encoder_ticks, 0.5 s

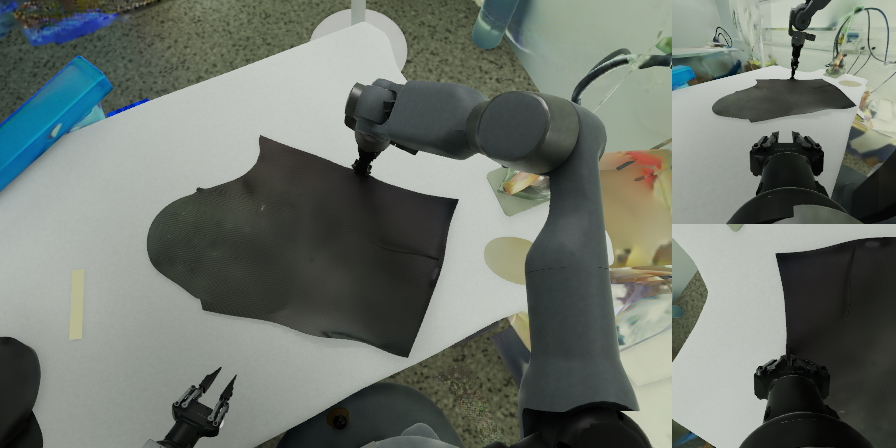R joints -151 -65 61 63 -81 36 21, 571 -287 19, 5 6 -100, -65 76 1, 9. L joints 8 -8 95 -119 -49 -14 -7, 303 149 69, 50 -66 -56, -79 -61 2, 32. Camera 159 -12 1159, 28 -14 -95, -45 -89 0
332,1313,2741,2770,1128,2462,2288,9,2138,1959,3127,691,1490,1888,1964,32

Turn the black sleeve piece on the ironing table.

388,1382,2717,2922,1447,2463,1998,0,2144,1939,3143,730,1606,1821,2066,39
